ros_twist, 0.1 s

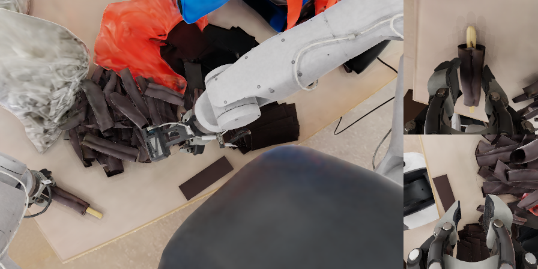R 355 -65 172, 16 41 -90, 94 -35 1, 32. L 511 274 32, 1 0 -100, 40 -92 0, 28. Camera 184 15 989, 18 -15 -97, -64 -77 0

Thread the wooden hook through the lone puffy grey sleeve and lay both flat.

right_twist: {linear: {x: 0.000, y: 0.000, z: 0.000}, angular: {x: 0.00, y: 0.00, z: 0.00}}
right_gripper: {position: 0.032}
left_twist: {linear: {x: -0.004, y: -0.003, z: -0.008}, angular: {x: 0.00, y: 0.00, z: 0.00}}
left_gripper: {position: 0.000}
